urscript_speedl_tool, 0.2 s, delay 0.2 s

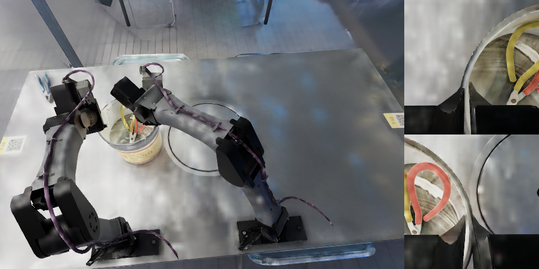R -167 663 475, -4 73 68, 100 4 2, 6. L -357 668 454, -12 72 68, 97 -7 24, 3. Camera 835, -2 85 52, 100 2 0

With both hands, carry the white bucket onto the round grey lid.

speedl(in_tool([-0.018, 0.003, -0.005, -0.01, -0.11, -0.04]), a=5) # right
rq_move(255) # right
speedl(in_tool([-0.019, -0.011, -0.007, 0.03, -0.13, -0.04]), a=5) # left
rq_move(255) # left
